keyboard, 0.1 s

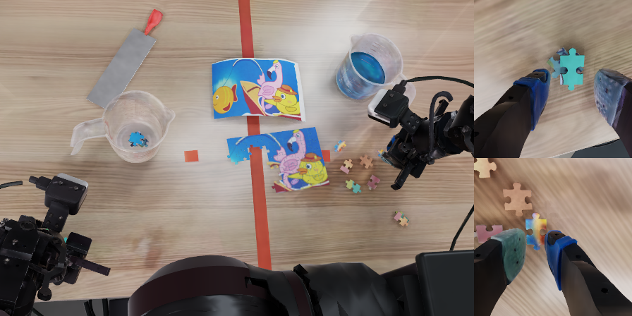R 385 815 301, -18 98 12, 55 0 84, 12. L -111 837 139, 7 98 20, 95 0 -31, 28. Camera 853, 16 93 32, 99 -17 0

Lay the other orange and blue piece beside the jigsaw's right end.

R> d3 f3 x3 L> x1
